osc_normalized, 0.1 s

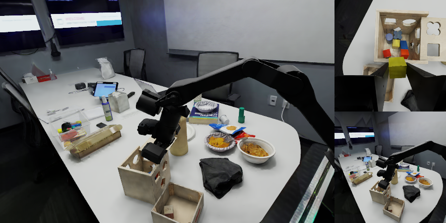R 455 260 189, 33 17 -93, 46 -89 0, 26. Camera 34 534 575, 71 -56 -42, -65 -75 -10

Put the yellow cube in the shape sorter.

[0.034, 0.010, -0.009, 0.000, 0.000, 0.000, 0.71]
